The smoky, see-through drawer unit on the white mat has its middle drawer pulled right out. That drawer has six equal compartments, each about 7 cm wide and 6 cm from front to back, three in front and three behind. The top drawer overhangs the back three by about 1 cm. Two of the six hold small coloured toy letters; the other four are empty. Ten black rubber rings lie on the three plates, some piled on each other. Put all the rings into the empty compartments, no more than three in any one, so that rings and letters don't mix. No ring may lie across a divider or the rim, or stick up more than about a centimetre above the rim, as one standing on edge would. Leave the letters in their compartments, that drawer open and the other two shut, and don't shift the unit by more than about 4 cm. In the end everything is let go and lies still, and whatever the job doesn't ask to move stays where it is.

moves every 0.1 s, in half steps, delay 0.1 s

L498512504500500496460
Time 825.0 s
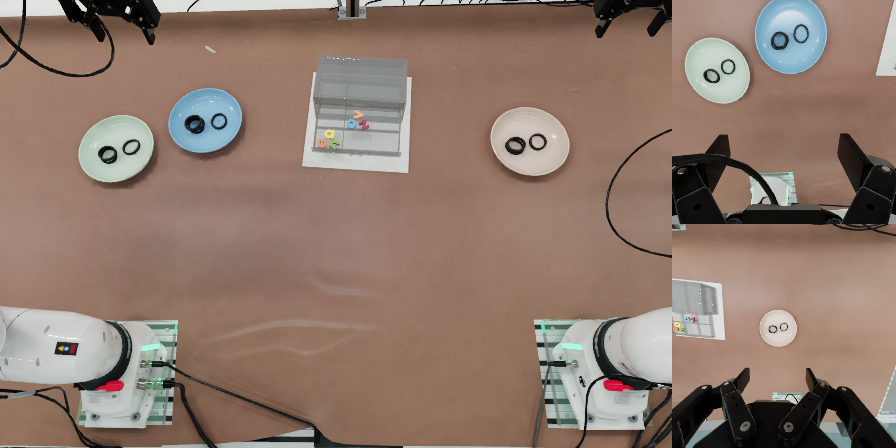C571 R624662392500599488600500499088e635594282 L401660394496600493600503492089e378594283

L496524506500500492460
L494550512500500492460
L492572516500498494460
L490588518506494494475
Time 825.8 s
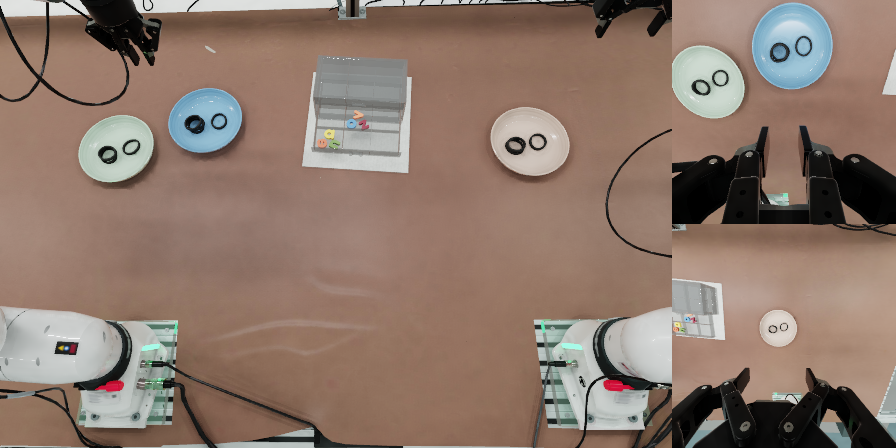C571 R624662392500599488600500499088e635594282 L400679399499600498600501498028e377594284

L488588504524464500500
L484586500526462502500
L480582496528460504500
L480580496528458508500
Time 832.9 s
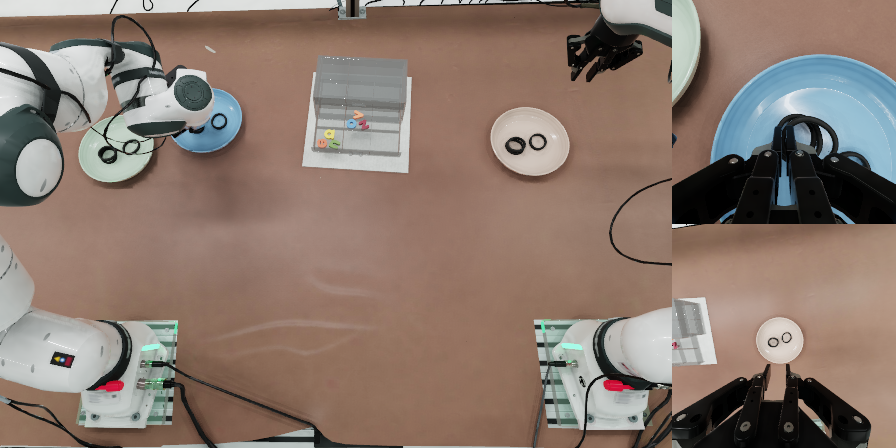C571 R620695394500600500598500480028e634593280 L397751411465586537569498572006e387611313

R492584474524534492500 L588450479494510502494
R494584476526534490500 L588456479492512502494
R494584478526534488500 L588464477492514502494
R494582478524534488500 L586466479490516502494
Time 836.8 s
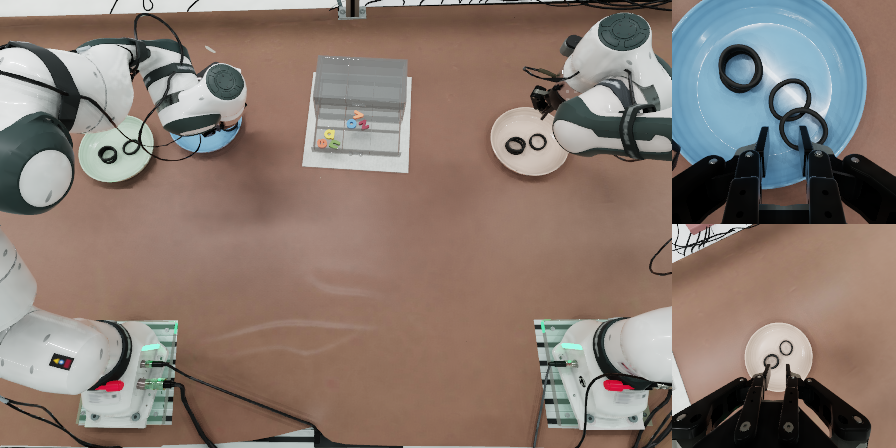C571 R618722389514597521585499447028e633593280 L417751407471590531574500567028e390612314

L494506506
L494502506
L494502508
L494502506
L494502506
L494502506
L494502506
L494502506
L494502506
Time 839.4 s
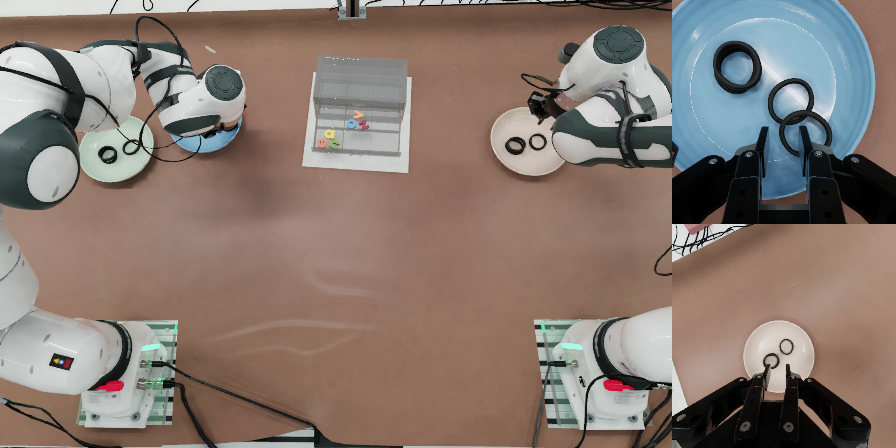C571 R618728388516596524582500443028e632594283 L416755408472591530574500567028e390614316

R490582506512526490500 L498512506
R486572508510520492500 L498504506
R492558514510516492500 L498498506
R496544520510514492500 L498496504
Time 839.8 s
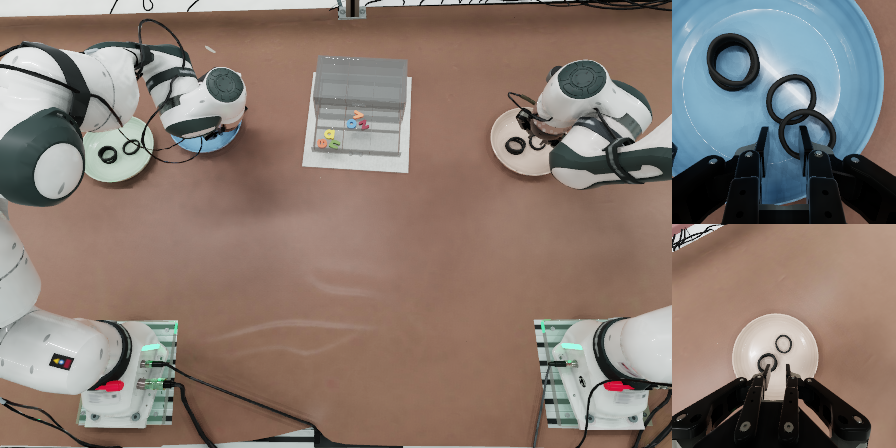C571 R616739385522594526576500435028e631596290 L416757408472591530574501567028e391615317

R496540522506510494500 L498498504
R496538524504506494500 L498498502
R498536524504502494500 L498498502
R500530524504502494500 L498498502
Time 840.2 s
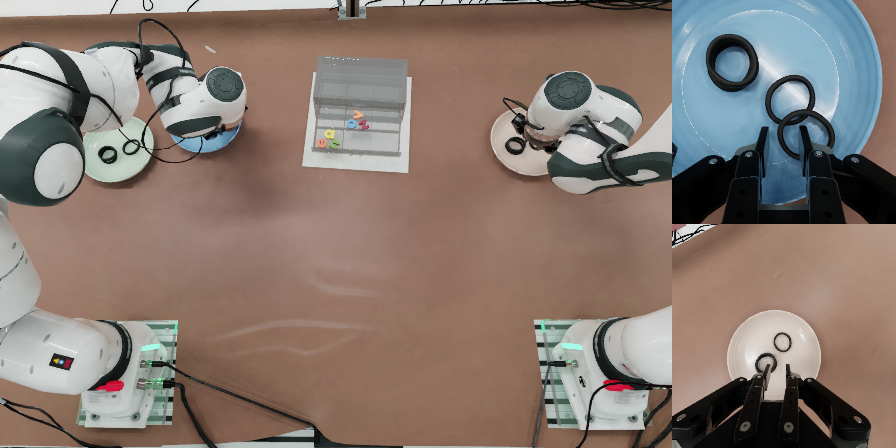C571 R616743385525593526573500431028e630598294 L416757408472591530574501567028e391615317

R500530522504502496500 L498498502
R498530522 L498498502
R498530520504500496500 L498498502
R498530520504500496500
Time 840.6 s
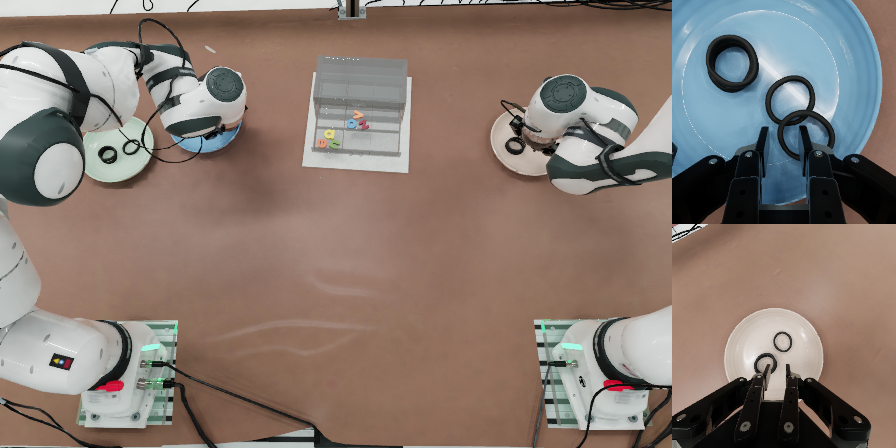C571 R616746385525593526573500431028e630599296 L416757408472591530574501567028e391615317

R498530520
R500524520504500496500
R500520522504500496500
R500516522504502496500
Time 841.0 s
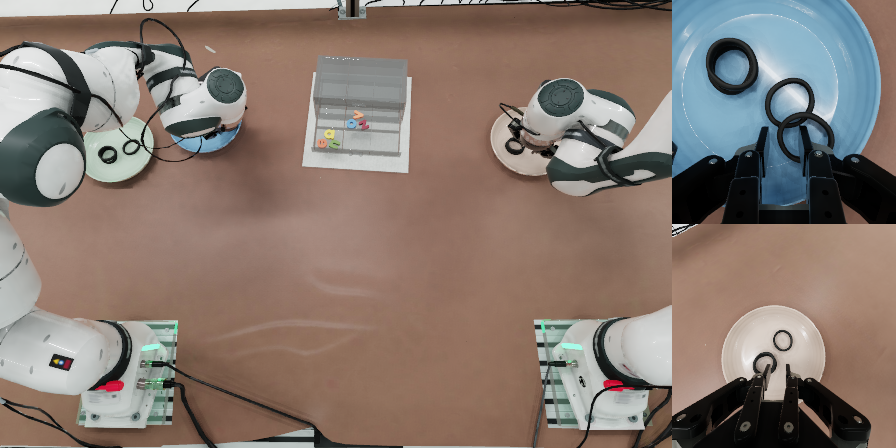C571 R615748385525593526573500431028e630600298 L416757409472591531574500567028e391615317

R500514522504502496500
R500514520504502496500
R500514518504500496500
R500514518504500496500
R500514518504500496500
R500514518504500496500
R502514518504500496500
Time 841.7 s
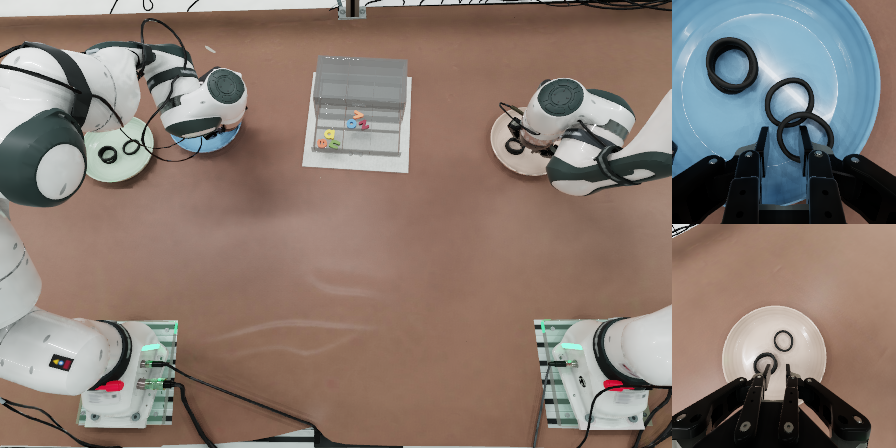C571 R615748386525593527573500431028e630600298 L416757409471591531574500567028e391615317

R500514516
R500512512
R500508510
R500504508
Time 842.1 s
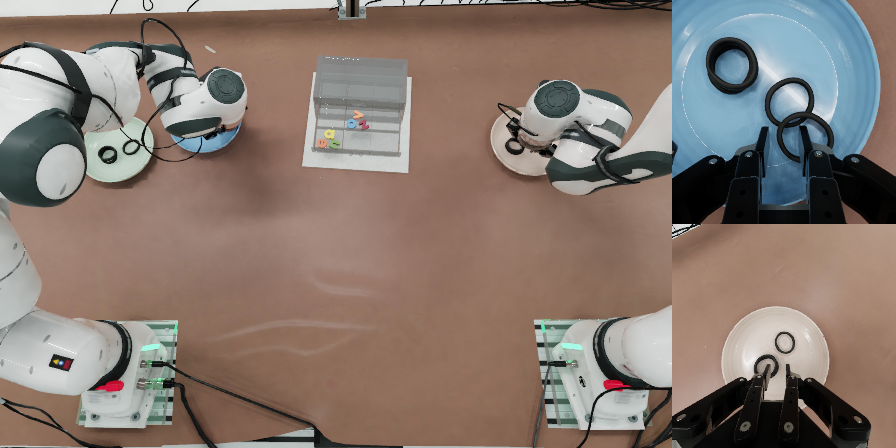C571 R615749387526593527573500432028e629601300 L416757409471591531574500567028e391615317

R500502508
R500502508
R500504506
R500504504
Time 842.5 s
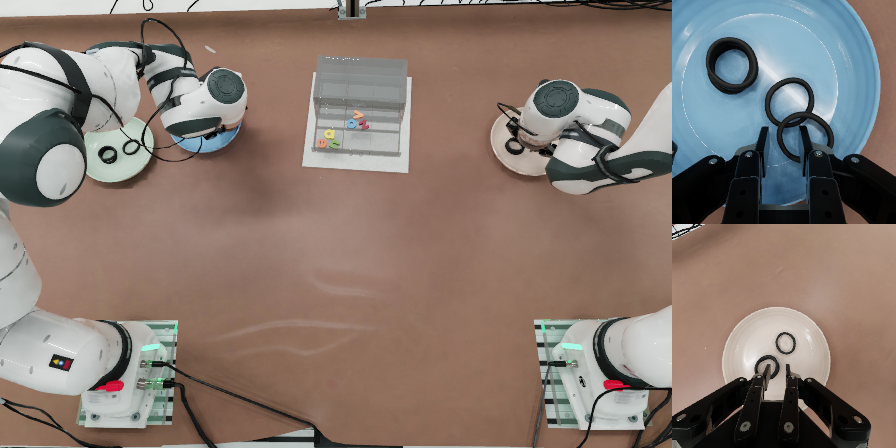C571 R615749387526593528573500432028e629601300 L416757409471591531574500567028e391615317

R500504504
R500502504
R502502504
R502502504
R502502504
R500502504
R500502504
R500502504
hold
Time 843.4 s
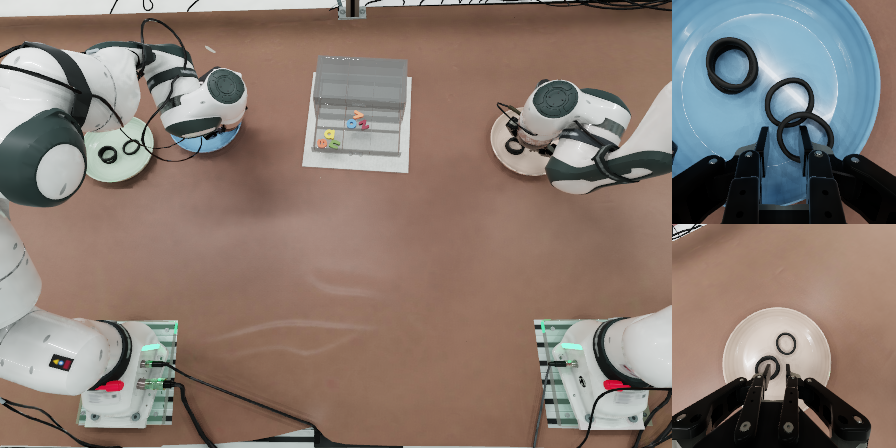C571 R615749388526592528573500431028e629601300 L416757409471591531574500567028e391615317

hold
hold
hold
hold
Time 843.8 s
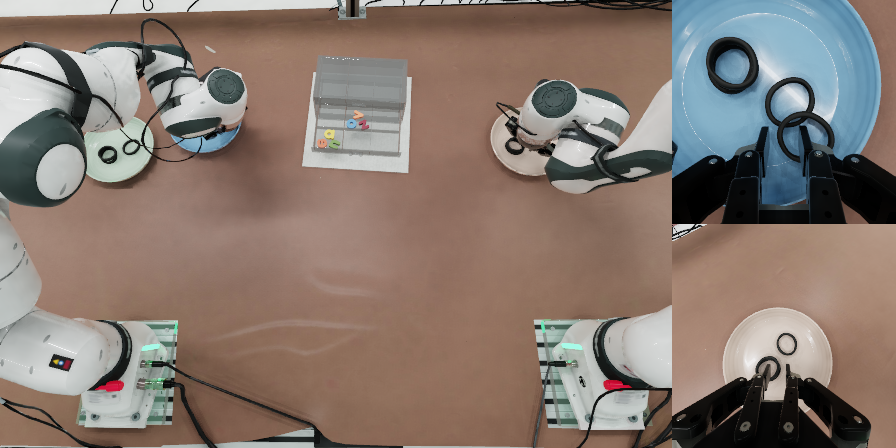C571 R615750388526592528573500431028e628602301 L416757409471591531574500567028e391615317

hold
R500508498
R500514498
R500516498
R498518500
R498520502
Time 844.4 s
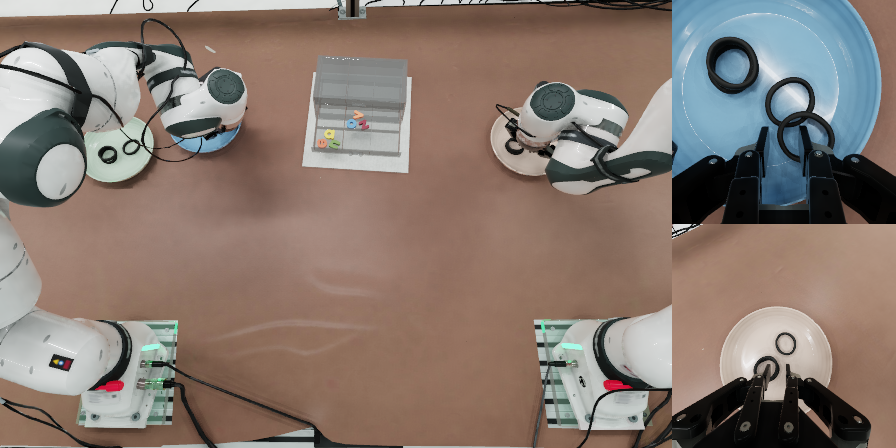C571 R616751388527592528573500431028e628602302 L416757409471591531574500567028e391615317

R496520502
R496520502
R496518502
R496512502
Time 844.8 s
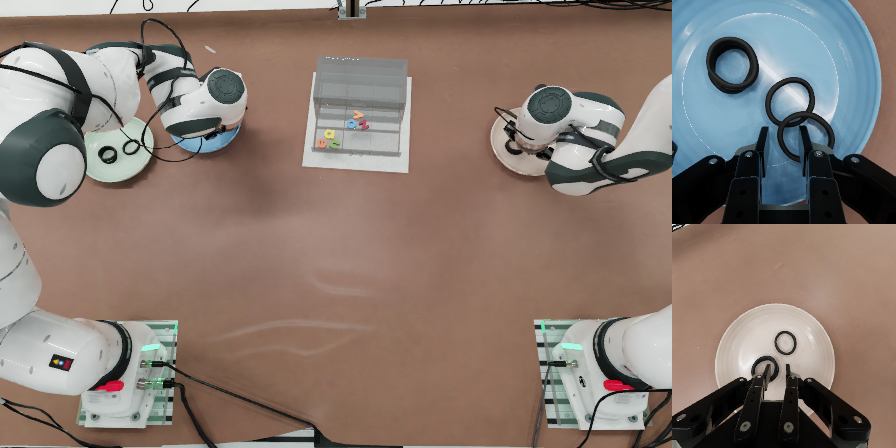C571 R616754388527592528573499431028e628603304 L416757409471591531574500567028e391615317

R496506502
R496502502
hold
hold
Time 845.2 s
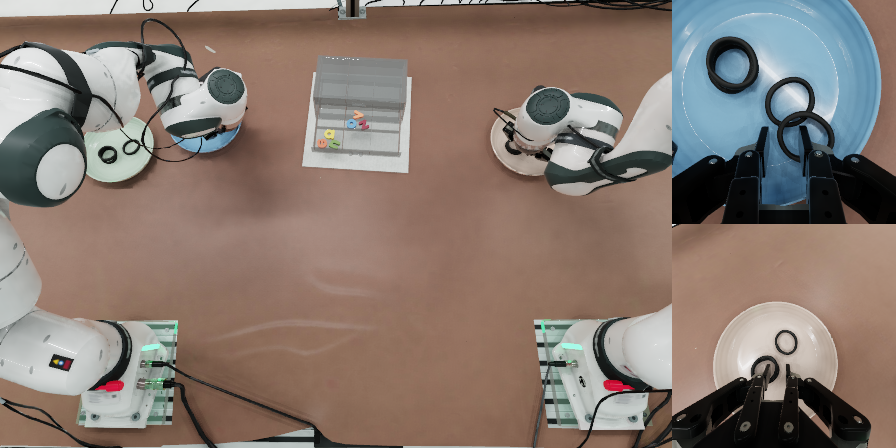C571 R615755388527592528573500431028e627604305 L416757409471591531574500567028e391615317

hold
hold
hold
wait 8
L500500500500500500472
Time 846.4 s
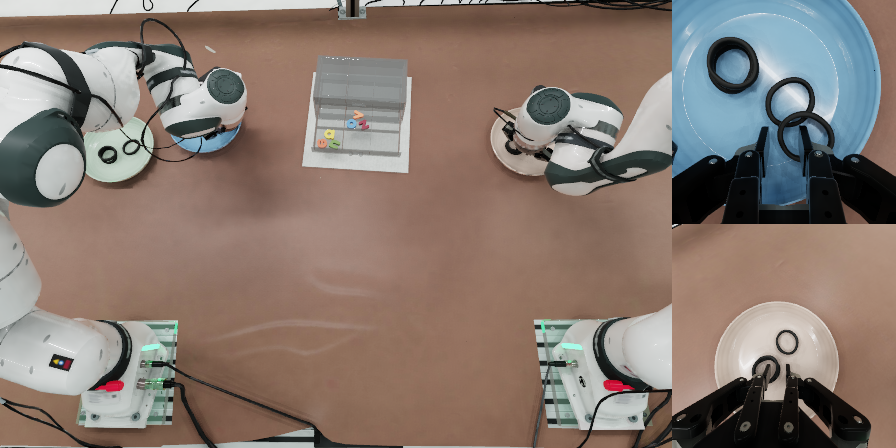C571 R615755388526592528573500431028e627604305 L416757409471591531574500567028e391615317

L500500500500500500472
L500500500500500500475
L500500500500500500491
L500500500500500500493
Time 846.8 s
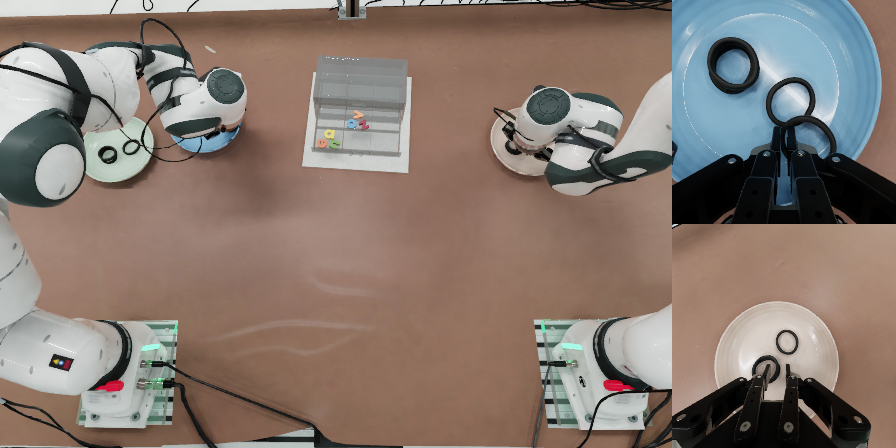C571 R615755388526592528573500431028e627604305 L416757409471591531574500567008e391615317

L500500500500500500493
L500488500500500500493
L500474500
L514454500
L526438496498502502493
L552438491496506502493
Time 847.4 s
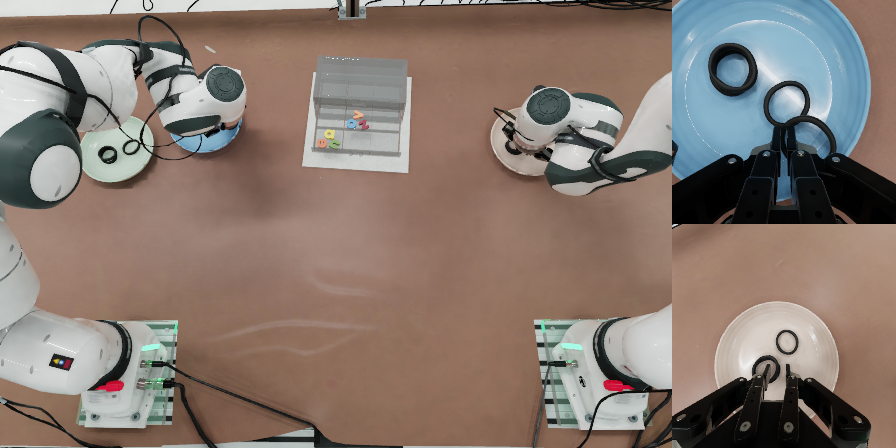C571 R615755388526592528573500431028e627604305 L418752409472590532574499568008e391613315

L570442489496512500493
L584456487494516500493
L590468489492520498493
L596476491492522500493
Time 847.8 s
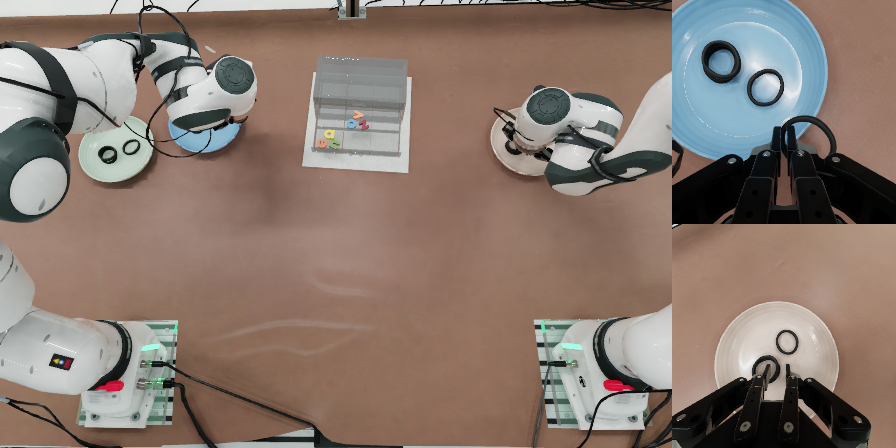C571 R615755388526592528573500431028e627604305 L428744407474591534578499562008e391610311

L600480497492524500493
L602482499492524500493
L604486501492526498493
L604490501492526498493
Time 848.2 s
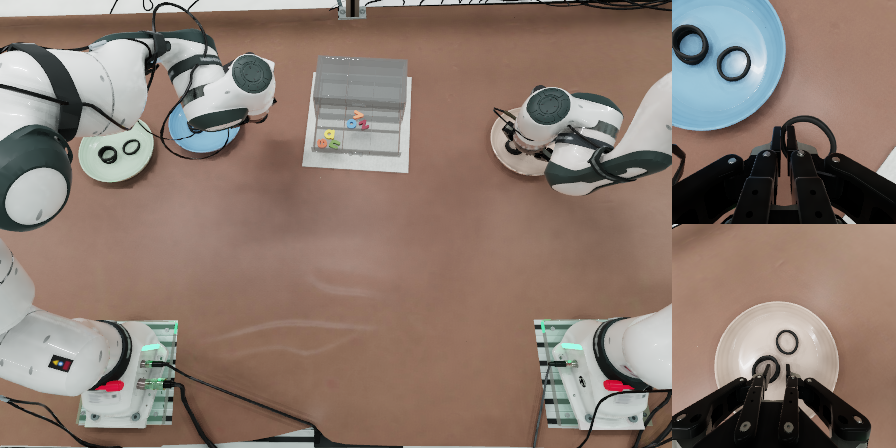C571 R615755388526592528573500431028e627604305 L440740405479591535584499554008e393609310

L606496503492528498493
L608500505492526500493
L612506505490526500493
L616512507490524500493
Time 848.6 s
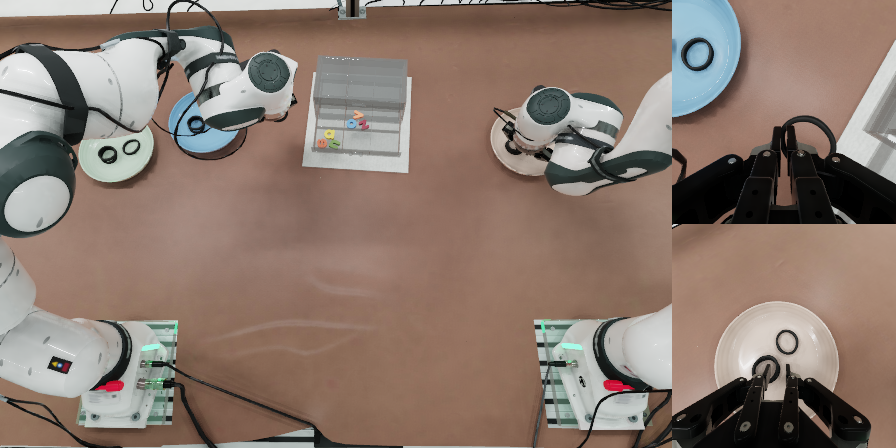C571 R615755388526592528573500431028e627604305 L456735404485592537592499540008e396610309

L618518509490524498493
L614522511490522498493
L606526511490518498493
L582526513490512500493
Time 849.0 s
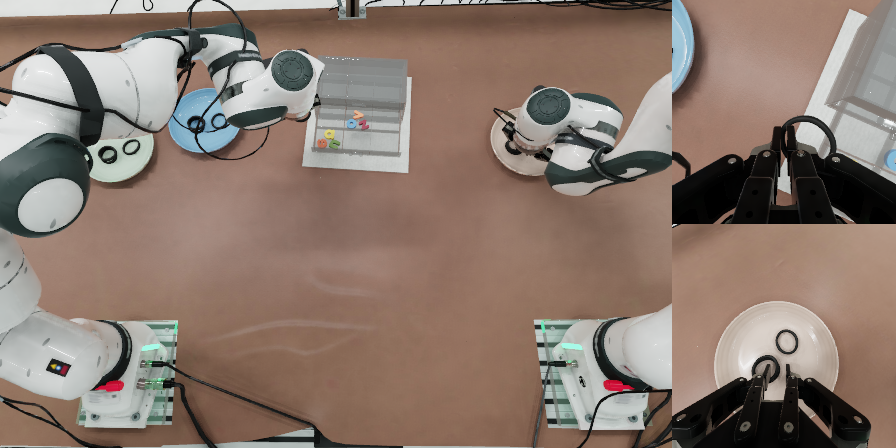C571 R615755388526592528573500431028e627604305 L468734403489592537595499530008e399613311

L572528513492508500493
L564528513492506500493
L556526511492506500493
L554528511492504500493
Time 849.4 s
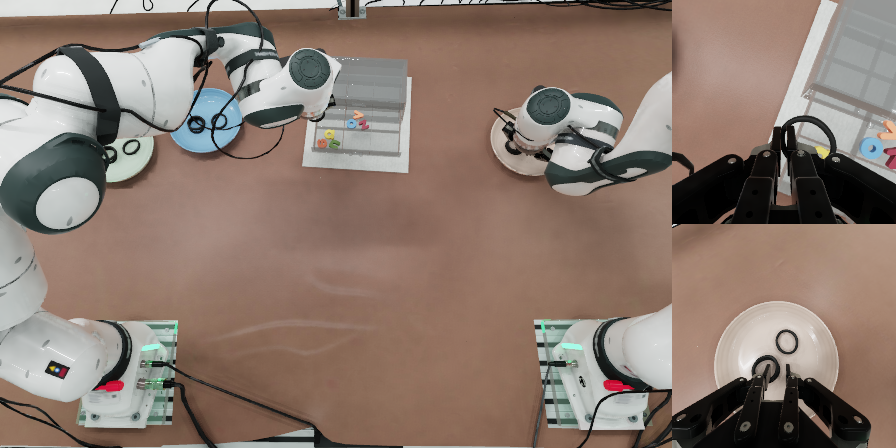C571 R615755388526592528573500431028e627604305 L477735403491593536597500526008e402616313

L550528511492504500493
L546528510492502500493
L540528508492502500493
L538528508494502500493
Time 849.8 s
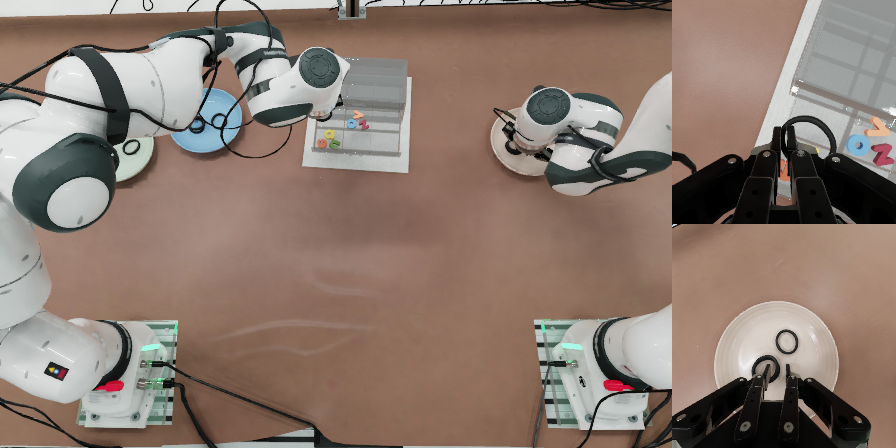C571 R615755388526592528573500431028e627604305 L480735404491593536597500525008e404618314

L538530508494502500493
L536530508494502500493
L532530510494500500493
L530532510494500500493
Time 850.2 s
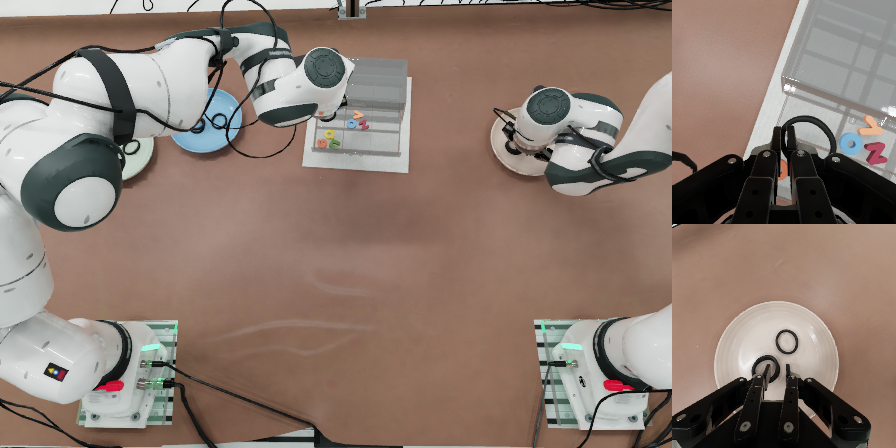C571 R615755388526592528573500431028e627604305 L483736404491593536597500525008e405619315

L526530510494500500493
L524528508494500500493
L522526508494500500493
L520524506494500500493
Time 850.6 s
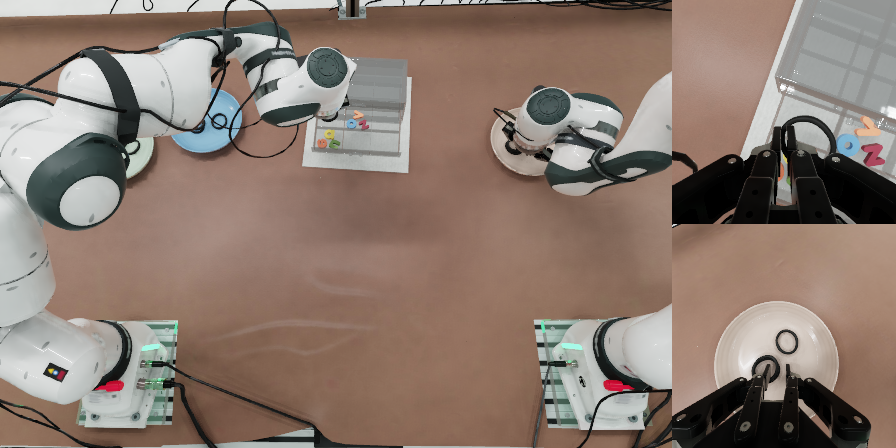C571 R615755388526592528573500431028e627604305 L484737405491593536597499525008e406621316

L520524506
L520524504494500500493
L520524504494500500493
L520524504494500500493
L520524504494500500493
L520524504494500500493
L518522506
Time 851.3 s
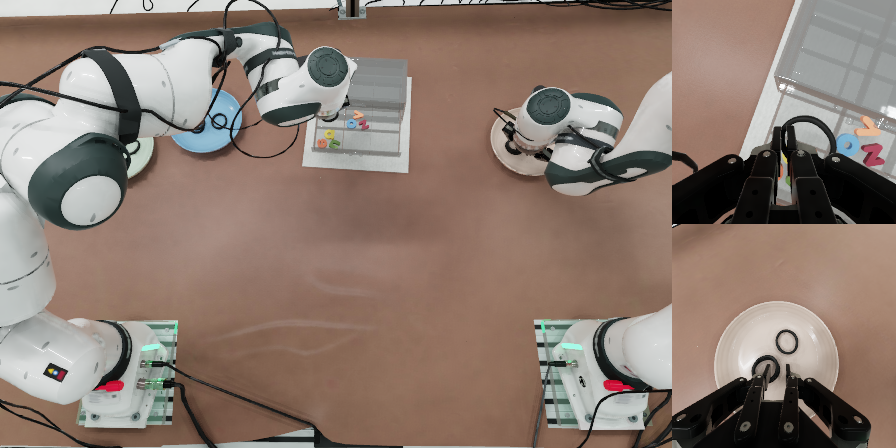C571 R615755388526592528573500431028e627604305 L484737404491593535597500526008e406621316

L514514510
L508506510
L502498510
L500492508
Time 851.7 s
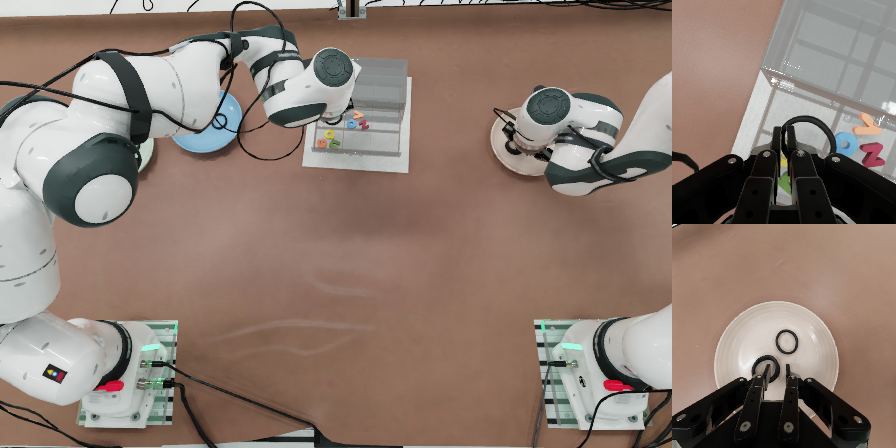C571 R615755388526592528573500431028e627604305 L486741405491594533597500525008e408624317

L498492506
L498492504
L498494504
L498494504
L498494504
L498494504
L498494504
L498494502
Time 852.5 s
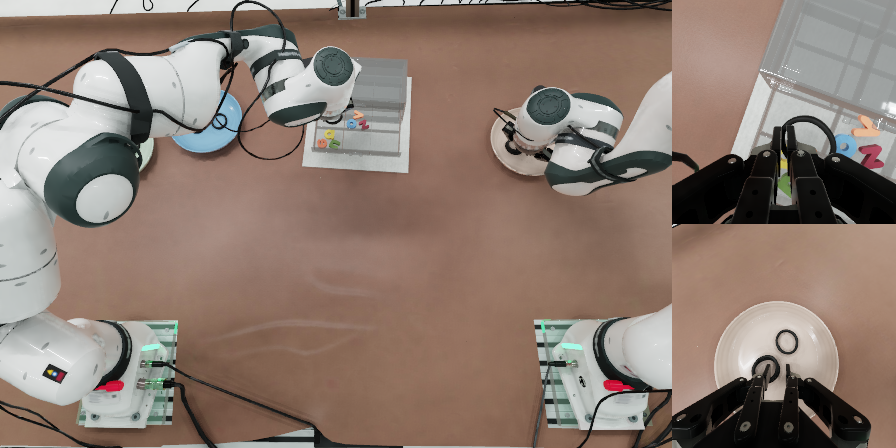C571 R615755388526592528573500431028e627604305 L486740405491594533597500525008e408624318

L500494502
L500496500
L500496500
L498496498
L498496498
L498496498
L498496500
L498496500
L498496500
L498498498
L498498498
hold
L498498498
L496498498
L496498498
L498498498
L498498498
hold
L498498498
L498498498
L498498498
R502502502 L496496502
R502506504 L496496506
R502508506 L496496508
R502510508 L496496510
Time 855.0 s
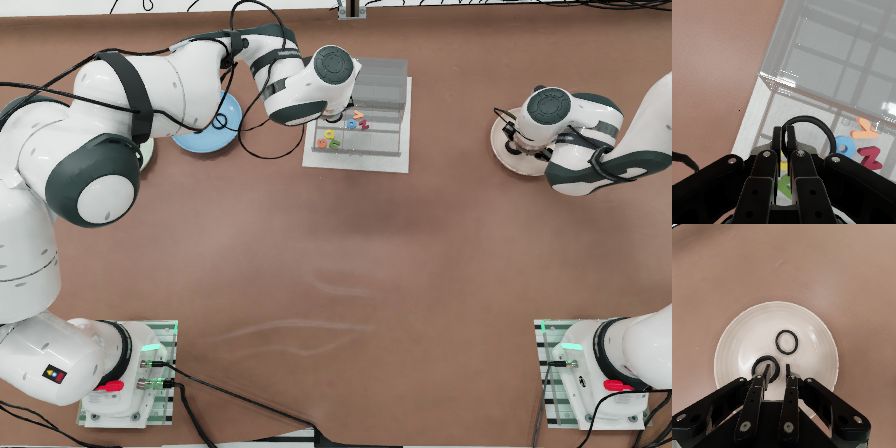C571 R615755388526592528573500431028e627604305 L486740406491594533597500525008e408624318

R500512508 L498502510
R500514508 L500510512
R498514508 L502520514
R498514508 L504528516
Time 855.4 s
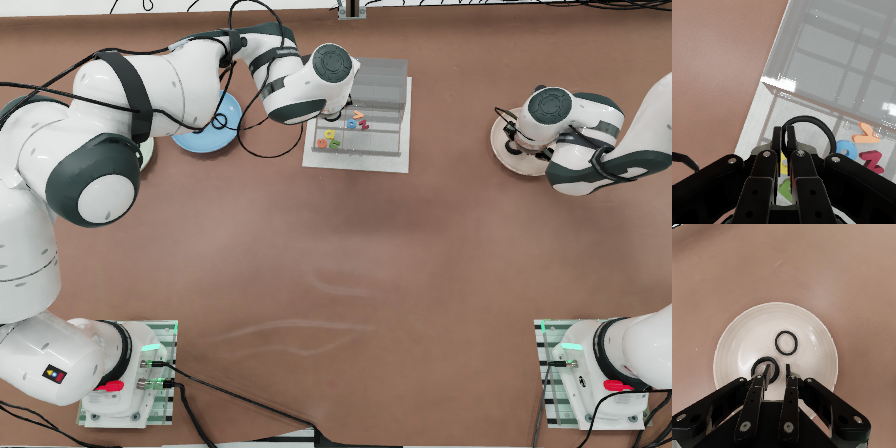C571 R616755388526592528572500431028e627604305 L485740407491594533597500525008e408624318

R498514508 L506526514
R498514508 L510530514
R498514508 L512528514
R498512508 L514526514
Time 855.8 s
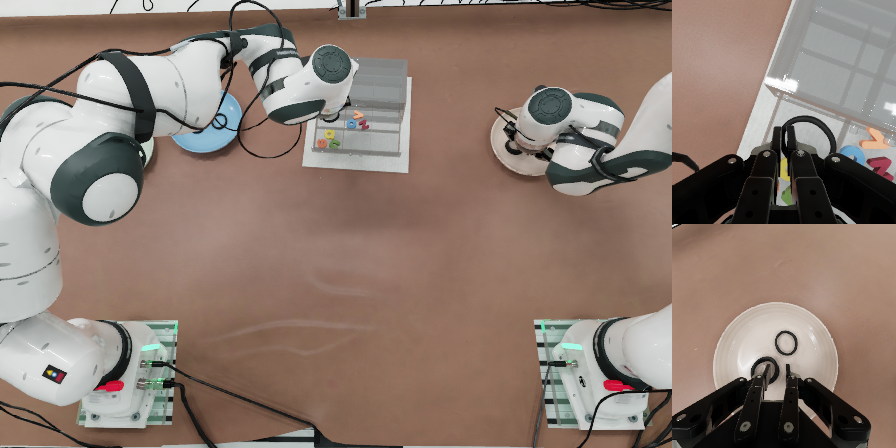C571 R616755388526592528573500431028e627604305 L484743407490594533597501526008e409626319

R498510510 L514526514
R498506510 L514528512
R498502510 L514524512
R498500508 L514522512
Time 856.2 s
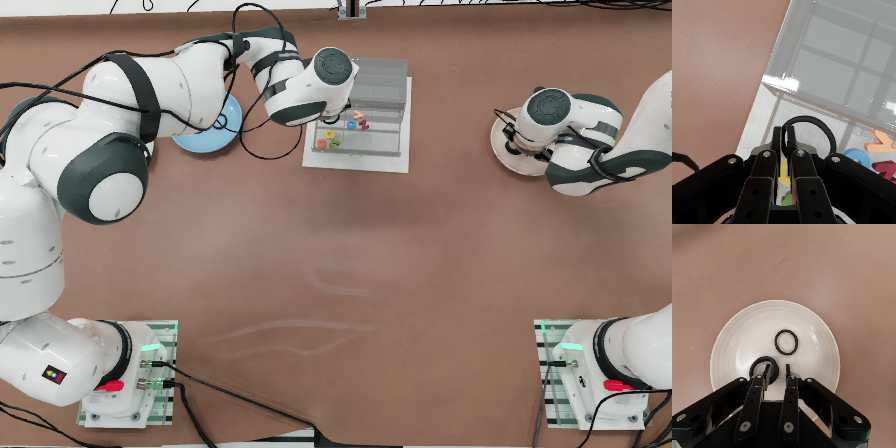C571 R616756388526592528573500432028e627605306 L484745407489594532597502526008e409627319

R498500508 L514520514
R498500508 L512516514
R498500508 L512514514
R498500508 L510512514
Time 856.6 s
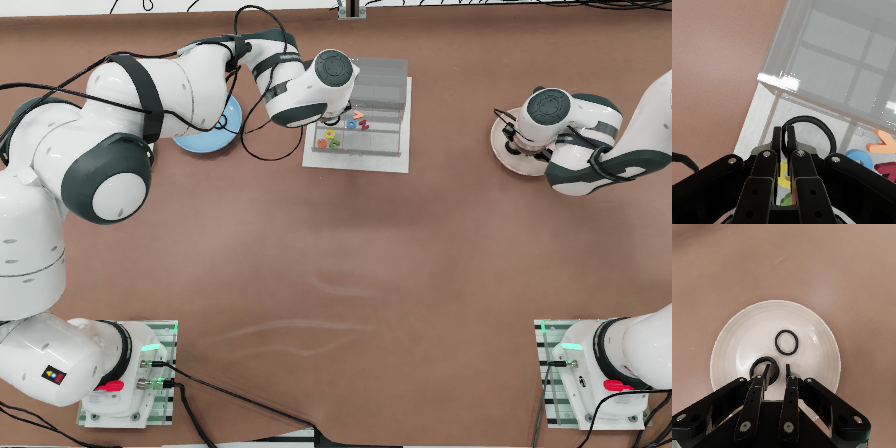C571 R616756388526592528573500432028e627605306 L485746407490594532597502526008e410628320

R498500508 L510512514
R498500506 L510512512
R498502504 L510512512
L510512512
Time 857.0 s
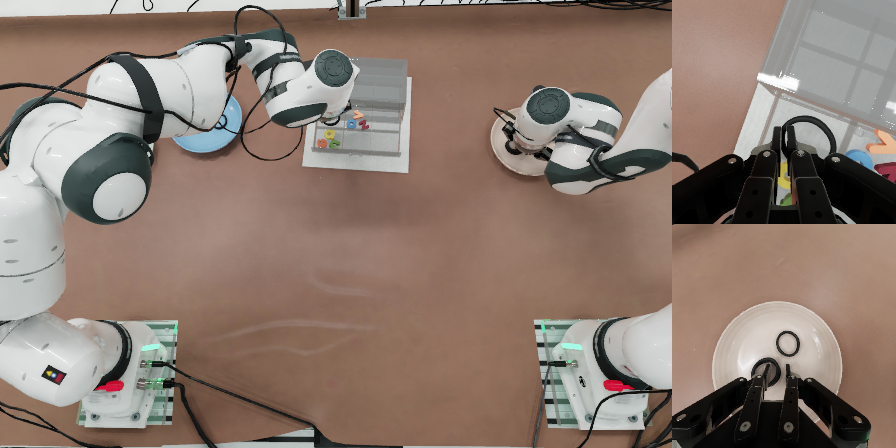C571 R615756389526592528573500432028e627605306 L485746407490594532597502526008e410628320

L510512512
L510512512
L510510512
L508508510
